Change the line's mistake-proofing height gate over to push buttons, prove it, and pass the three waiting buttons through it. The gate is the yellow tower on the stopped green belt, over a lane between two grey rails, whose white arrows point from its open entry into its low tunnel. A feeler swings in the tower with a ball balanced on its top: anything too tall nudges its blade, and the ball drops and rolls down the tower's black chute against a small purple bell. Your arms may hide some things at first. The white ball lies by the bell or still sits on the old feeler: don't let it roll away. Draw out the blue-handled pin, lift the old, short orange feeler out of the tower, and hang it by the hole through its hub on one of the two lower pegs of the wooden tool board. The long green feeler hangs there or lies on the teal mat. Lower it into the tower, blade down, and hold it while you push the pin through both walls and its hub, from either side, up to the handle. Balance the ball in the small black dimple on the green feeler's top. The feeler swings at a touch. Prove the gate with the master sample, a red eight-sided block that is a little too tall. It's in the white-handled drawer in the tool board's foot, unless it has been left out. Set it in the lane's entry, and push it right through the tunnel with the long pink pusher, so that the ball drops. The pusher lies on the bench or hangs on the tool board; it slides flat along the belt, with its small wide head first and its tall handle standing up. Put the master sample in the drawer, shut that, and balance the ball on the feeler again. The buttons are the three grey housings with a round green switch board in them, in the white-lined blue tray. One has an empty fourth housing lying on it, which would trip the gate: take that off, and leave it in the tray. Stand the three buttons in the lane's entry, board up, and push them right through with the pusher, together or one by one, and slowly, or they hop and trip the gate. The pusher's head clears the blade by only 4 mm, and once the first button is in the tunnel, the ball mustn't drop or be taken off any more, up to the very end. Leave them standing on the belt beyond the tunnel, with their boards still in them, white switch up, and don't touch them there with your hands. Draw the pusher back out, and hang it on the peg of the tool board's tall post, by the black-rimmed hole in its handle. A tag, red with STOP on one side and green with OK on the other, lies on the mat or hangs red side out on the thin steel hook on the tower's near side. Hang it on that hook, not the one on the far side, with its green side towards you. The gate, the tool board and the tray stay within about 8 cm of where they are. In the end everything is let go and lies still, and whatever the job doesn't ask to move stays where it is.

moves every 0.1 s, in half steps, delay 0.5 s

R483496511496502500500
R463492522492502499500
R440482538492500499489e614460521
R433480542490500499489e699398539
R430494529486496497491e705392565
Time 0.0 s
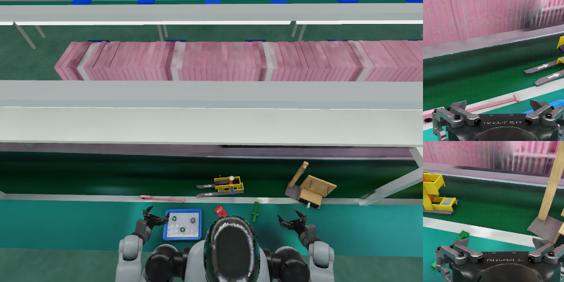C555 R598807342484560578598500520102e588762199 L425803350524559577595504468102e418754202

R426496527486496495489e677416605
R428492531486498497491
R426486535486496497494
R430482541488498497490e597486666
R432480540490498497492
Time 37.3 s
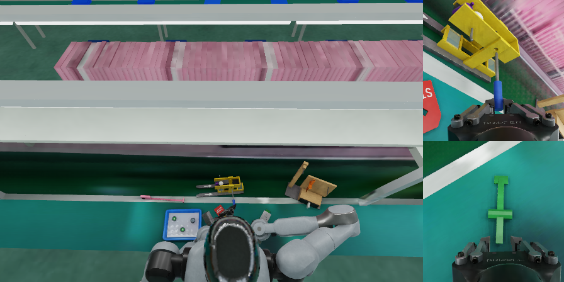C555 R564840331519595525581500441033e636738309 L529820358554550568565424504014e420792247

R502512502
R500508500500500500467
R502504502500500498467
R500500502500500500476
R502500502500500500489e502506494
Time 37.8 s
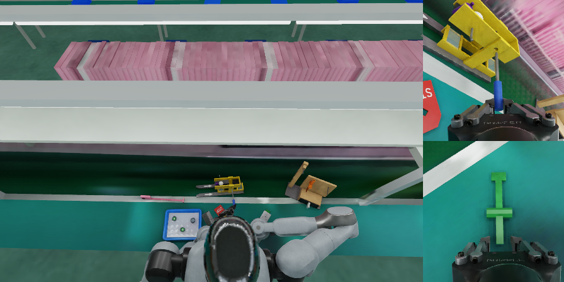C555 R564843331519595524579500439033e636741308 L529820358554550568565424504014e420792247

R502500500500500500489
R502500500500502500489
hold
hold
hold
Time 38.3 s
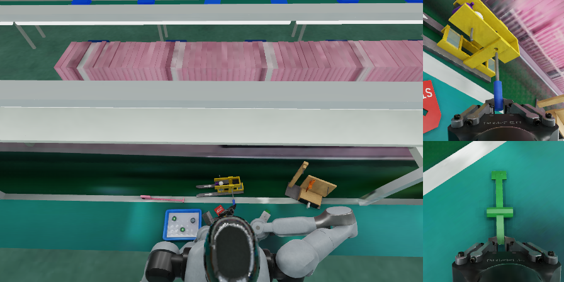C555 R564844331519595524579500439012e636741308 L529820358554550568565424504014e420792247

hold
R502478504
R503454510
R488428531504494506490
R479416541507490512490
R466416560511484521490
R456420571516480527490
R459422575516480529490
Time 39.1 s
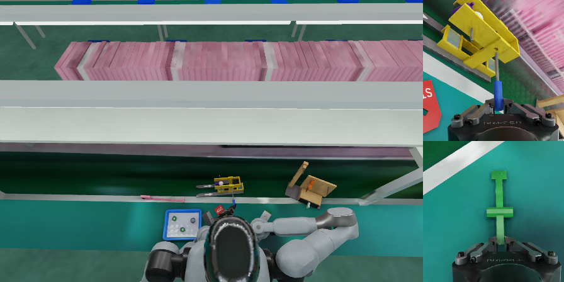C555 R565840331520595523578499438012e637739306 L529820358554550568565424504014e420792247

R457424575516478529490
R459422579516478529490
R461424577514478529490
R465424580516480529490e511490457
R465424580516480529490e508498469
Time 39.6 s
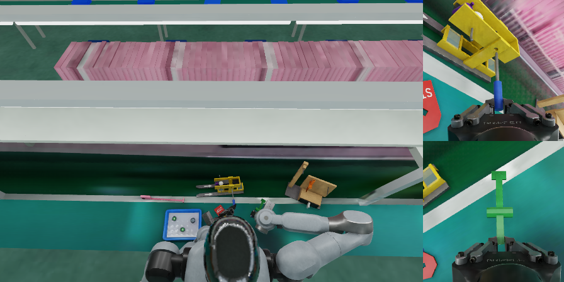C555 R556822344497595531585518451012e643729298 L529820358554550568565424504014e420792247

R463426577514480529490
R463426579514480529490
R463426579514480529490
R463426579514480529490
R463428577514480527490
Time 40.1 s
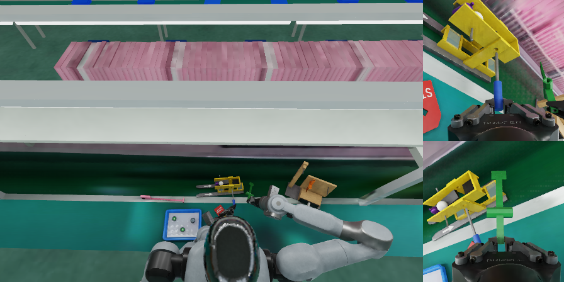C555 R544803361464586537584547474012e647723288 L529820358554550568565424504014e420792247

R463430575514480527490
R470442562511484521490
R479456551509488515490e488518531
R490476529540466493490e491516519
R497492512570446473490
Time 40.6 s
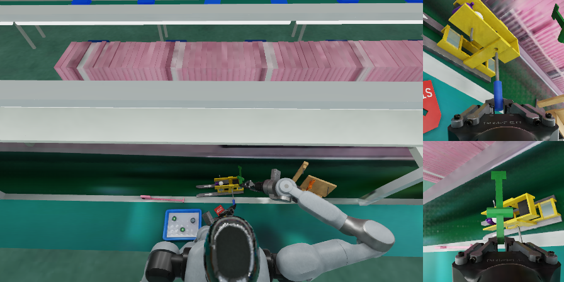C555 R533785378436568536572570496012e647724289 L529820358554550568565424504014e420792247

R498500498578438465490
R496498498582434463490
R498498498586432462490
R498498498590430460490
R500504494591428458490
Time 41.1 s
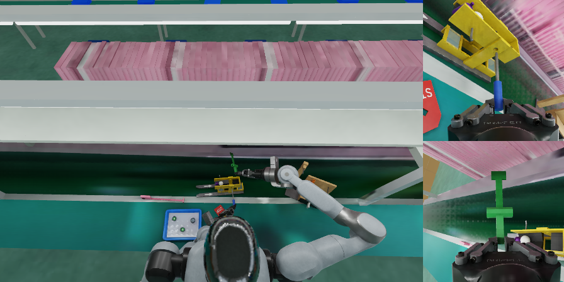C555 R528776388425557534567561543012e645726296 L529820358554550568565424504014e420792247

R499504492590428458490
R499504492586432458490
R500502496580436463490
R496500494578438465490
R498502498580438463490
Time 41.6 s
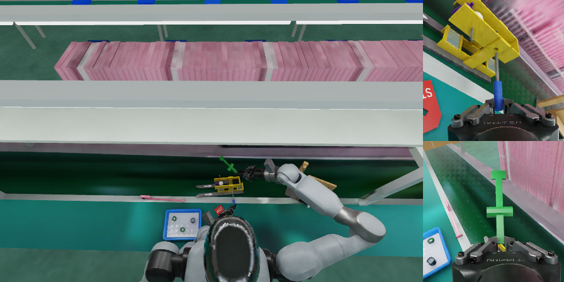C555 R528776388425556534539496592012e645725296 L529820358554550568565424504014e420792247

R498500496580438463490e500514498
R498500496580438465490e500520496
R494496498580438467490
R496498496578438465490
R498496498578438465490
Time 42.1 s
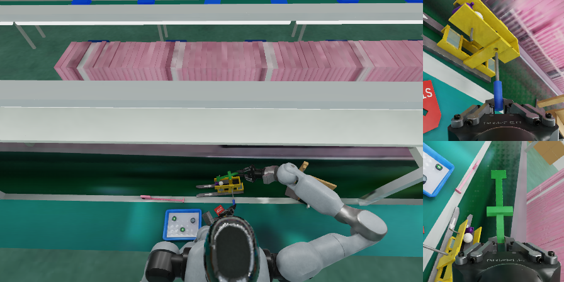C555 R529776388426558534466424556012e645724297 L529820358554550568565424504014e420792247

R498498498580438467490
R498498496580438465490
R498500494584434463490
R496498494588430460490
R500502496590428458490
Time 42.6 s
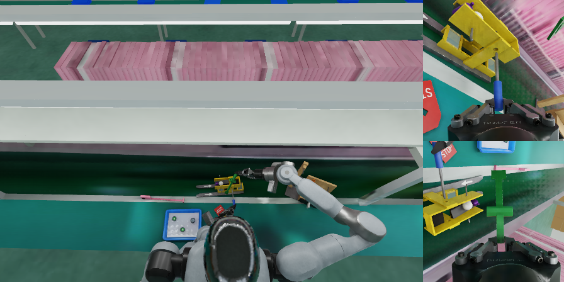C555 R528776388425557534434433467012e645725296 L529820358554550568565424504014e420792247

R500504494556454472490
R502504494521482489490
hold
hold
hold
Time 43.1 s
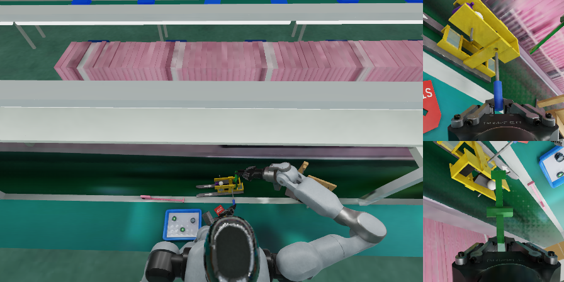C555 R528775388425557533456495410012e645725296 L529820358554550568565424504014e420792247

hold
R496500502500492502490
R494500504500486506490
R493500514501480510490
R491502517501472512490
R491504523501470512490
R494506526501470514490
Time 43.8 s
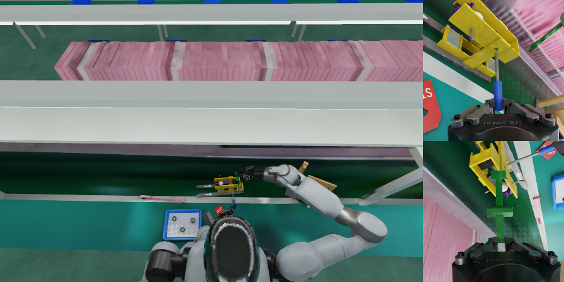C555 R527775387423556530464501407012e644725298 L529820358554550568565424504014e420792247

R492506525501470514490
R494512524499472512490
R493524522501480508490
R495536522500486506490
R499552510500492504490e477536521
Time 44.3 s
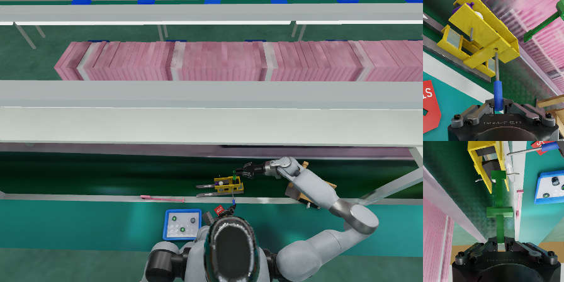C555 R524775389411546508491500400012e639727307 L529820358554550568565424504014e420792247

R500562506e486536507
R500558502
R498546502502502500490
R500540502
R500530498
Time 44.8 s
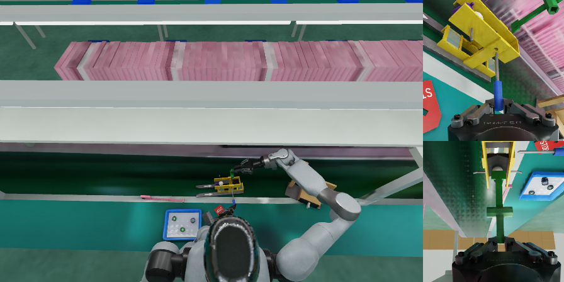C555 R522781393409541494507501400012e633732317 L529820358554550568565424504014e420792247

R500524500
R498522500502500500490
R498520502
R498516500
R500514502
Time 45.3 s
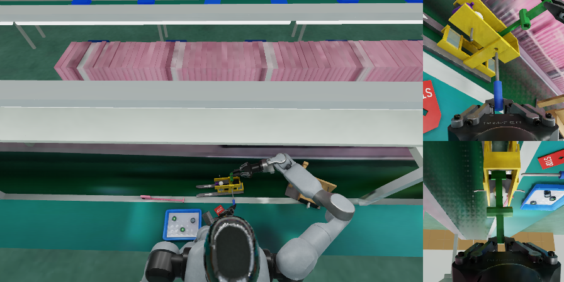C555 R523792393409540495506502400012e631737318 L529820358554550568565424504014e420792247

R500516500
R500516500
R498512500
R498506502
R498504502
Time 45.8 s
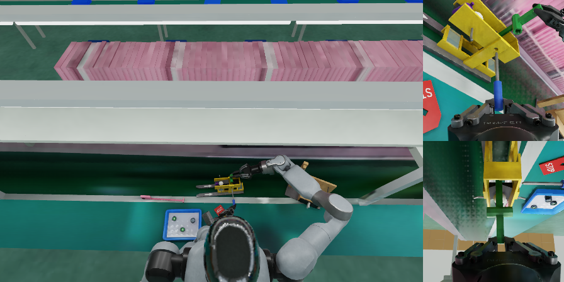C555 R523796393409540496506503400012e631739318 L529820358554550568565424504014e420792247

hold
hold
hold
R500506498502500502490
R502510498
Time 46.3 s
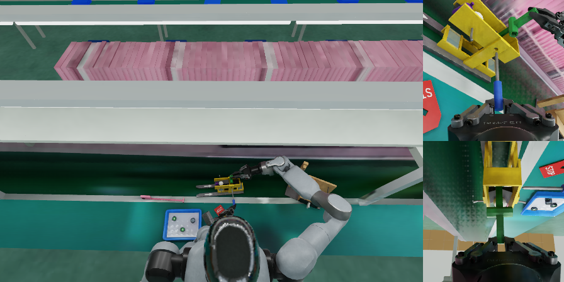C555 R522797393409540496506502400012e630739318 L529820358554550568565424504014e420792247

R504512498502500504490
R504512500
R504512500
R500510502
R500506500
R500504498
R500502496
R500502496
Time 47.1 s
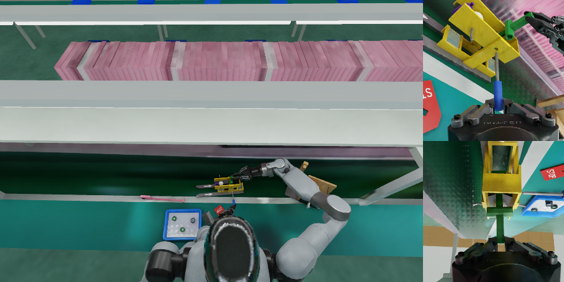C555 R523800392408538496506504400012e630741317 L529820358554550568565424504014e420792247

R500506496
R502510498
R502508500
R500504500
hold
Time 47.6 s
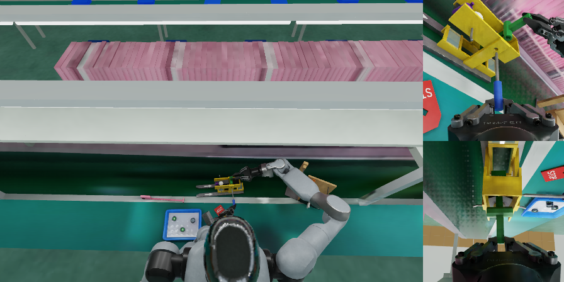C555 R523801392408538496506505400012e630741317 L529820358554550568565424504014e420792247

hold
R498506502494500500490
R498514504488500499490
R498520504492500499490
R500520502
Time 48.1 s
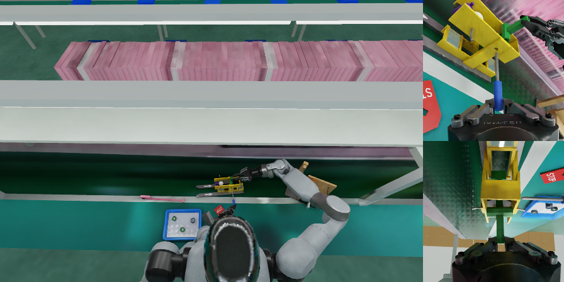C555 R523802392408538496506504400012e629742318 L529820358554550568565424504014e420792247

R500518500
R500512502
R500510502
R502512502
R502514500
R500514500
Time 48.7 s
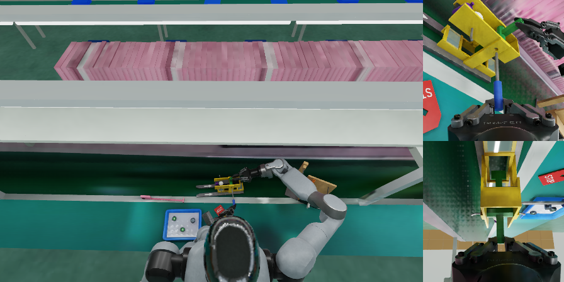C555 R523806392408539494506500400012e628743319 L529820358554550568565424504014e420792247

R500510500
R500506500
hold
hold
hold
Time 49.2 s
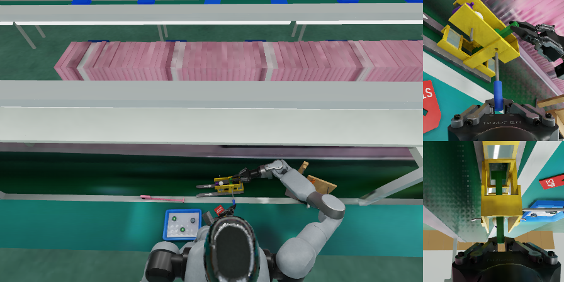C555 R523809392408539494506500400012e627744320 L529820358554550568565424504014e419792247

L498502502
L496504506502502500490
L495502512
L495504516
L497502516
L499502516
L499502516
L499502516
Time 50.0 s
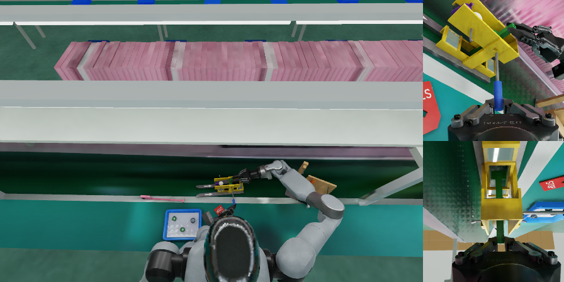C555 R523809392408539494506500400012e626745320 L529820359554549568565424503014e419792248

L499500514
L499500512
L499502512
L501502512
L501500508
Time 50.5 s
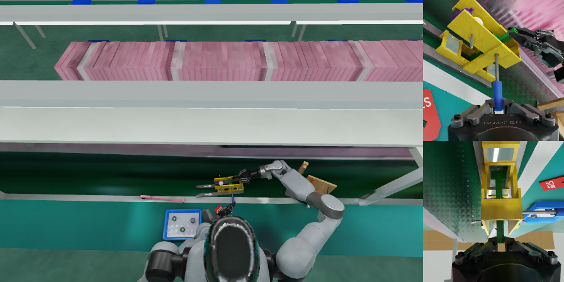C555 R523809392408539494506500400012e626745320 L528821363554549568565424503014e419792250

hold
hold
hold
L499500514
L500500528
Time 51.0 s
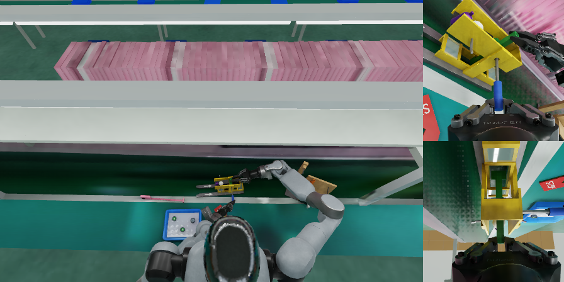C555 R523809393408539494506500400012e626745320 L528821365554550568565424503014e420794253

L498500536
L498500534
L499500522
L499500516
L499500518
L499500514
L499500512
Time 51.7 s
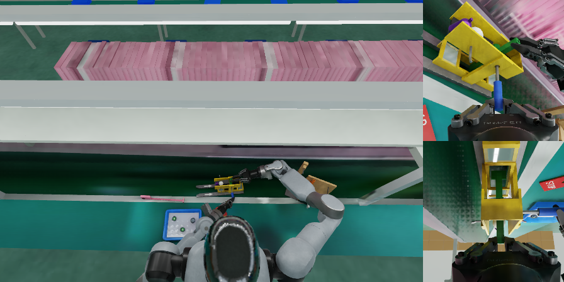C555 R523809393408539494506500400012e626745320 L528821371554550568565424503014e422795256

L499500512
L499500516
L499500514
L499500514
L499500514e495500518
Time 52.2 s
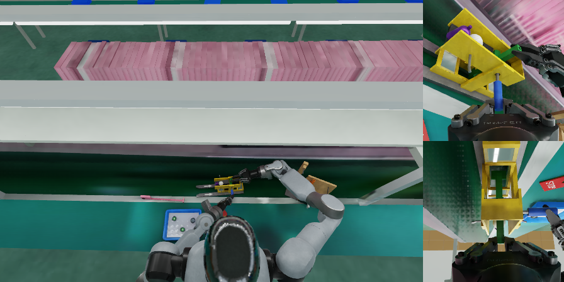C555 R523809393408539494506500400012e626745320 L528821375554550568565424503014e423796259

L499500510e493500516
L500500504
hold
hold
hold
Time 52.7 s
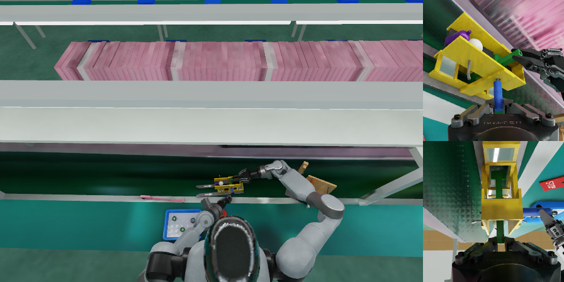C555 R523809393408539494506500400012e626745320 L527821378554550568565424503014e423796261

R500500500498500500523 L500500500500500500521
R500500500498500500523 L500500500500500500521
R500500502500500500520 L500500500500500500518
R502500504500502500507 L500502500500500500506
hold
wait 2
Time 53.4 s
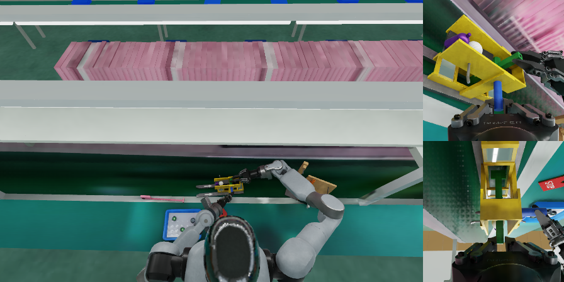C555 R522809392408539493507499400027e626745320 L527821378554549568565424503028e423796263

R502500502
R502478502 L487490483
R500456500 L476478467
R492448503501508490500 L463466456
R482452501503516480500 L457460455500502500500
R484466493503508488500 L472472472
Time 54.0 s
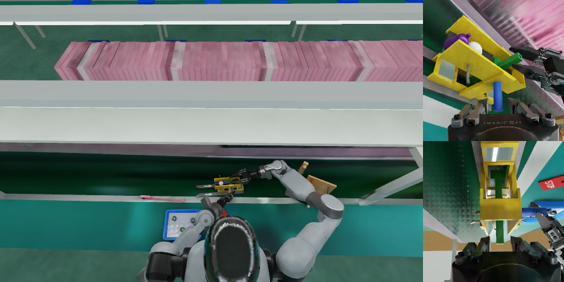C555 R522809392408539494506499400033e627744319 L527821378554549568565424503033e421795261

R479478485501508484500 L463482488504510504500
R480488493498520474500 L443494492507518508500
R469474488500518474500 L422500503509520513500e418448505
R469478486500514476500 L426504505507524514500e421444513
R479484491501512482500 L440504508505518512500
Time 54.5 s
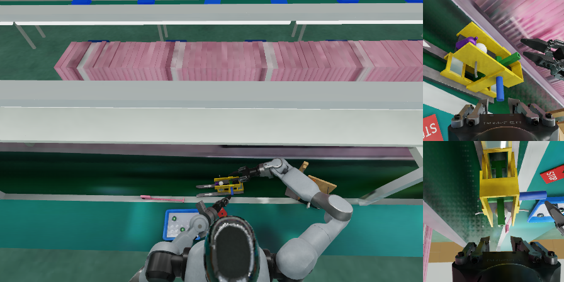C555 R520800392412547501499499400033e631738317 L520815370555550567566425503033e412790256

R479482491501512484500 L435510510507518514500
R478484493501514480500 L434508504507522512500e420422531
R474478494501510482500 L428512509505520514500e422418537
R476480494501508488500 L432510508507520514500
R484484499501508490500 L430510508507522514500
